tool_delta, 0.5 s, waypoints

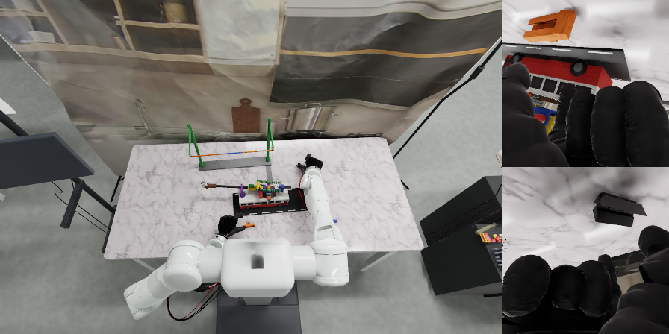R 276 1322 830, -53 71 47, -71 -6 -70, 43, tips -8 -134 202, -13 -176 193, -12 -132 120, 20 -127 119, 24 -145 107. L -76 1312 478, 81 54 24, -28 -1 96, 43, tips -22 131 212, -13 177 198, -15 134 118, 3 130 110, 11 131 104. Camera 1382, -2 85 52, 100 2 0

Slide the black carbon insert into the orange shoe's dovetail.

R499501501500500500503t500500500i500500500r500500500 L505494513507504504503t500500500i500500500r500500500
